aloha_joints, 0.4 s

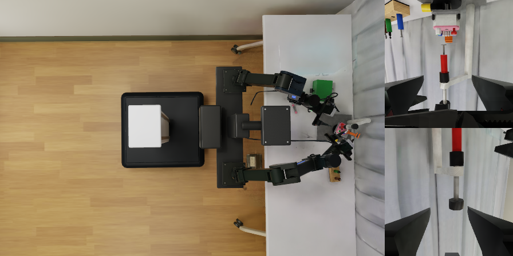R joints 12 115 66 38 -32 -4, 518 -42 277, 71 68 -17, -69 72 1, 55. L joints -20 124 48 65 10 2, 486 52 179, 87 -47 -17, 48 88 1, 84. Camera -266 -50 1983, 2 2 -100, 100 1 2
[-0.346, 2.162, 0.843, 1.140, 0.178, 0.027, 1.00, 0.202, 2.014, 1.146, 0.670, -0.550, -0.067, 0.66]

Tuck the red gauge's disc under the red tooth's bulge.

[-0.383, 2.375, 0.874, 1.350, 0.104, 0.006, 1.00, 0.251, 2.004, 1.188, 0.625, -0.496, -0.062, 0.67]
